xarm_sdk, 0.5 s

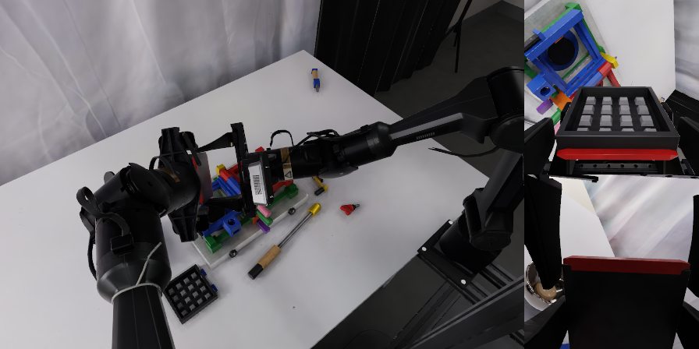R 345 92 228, 54 83 -15, 67 -32 67, 84. L 332 116 252, 47 -50 -73, 67 -33 66, 98. Camera 0 227 697, 49 -37 -79, -60 -80 0
right.set_servo_cartesian([345.0, 92.1, 227.6, 102.8, -46.6, 137.4])
right.set_gripper_position(714)
left.set_servo_cartesian([331.9, 116.2, 251.9, 137.6, 10.5, 54.8])
left.set_gripper_position(831)

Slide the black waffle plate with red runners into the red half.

right.set_servo_cartesian([345.2, 92.2, 227.5, 102.8, -46.6, 137.4])
right.set_gripper_position(594)
left.set_servo_cartesian([332.0, 116.0, 251.8, 137.1, 10.3, 54.6])
left.set_gripper_position(589)
